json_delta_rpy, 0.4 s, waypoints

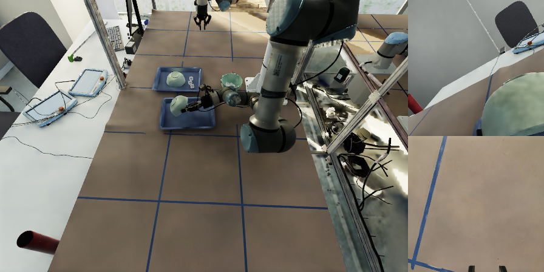R 448 -506 177, 0 0 -100, -97 -25 0, 30. L 531 290 99, 92 36 -17, 22 -81 -55, 6. Camera 382 1126 999, 2 -59 -81, -100 -3 0

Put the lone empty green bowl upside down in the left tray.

{"right": {"position": {"x": 0.3, "y": -0.2, "z": -0.4}, "rotation": {"roll": 0.1, "pitch": 0.0, "yaw": -0.1}}, "left": {"position": {"x": 0.0, "y": 0.3, "z": -15.2}, "rotation": {"roll": 0.0, "pitch": 0.2, "yaw": -0.1}, "grip": 0.04}}
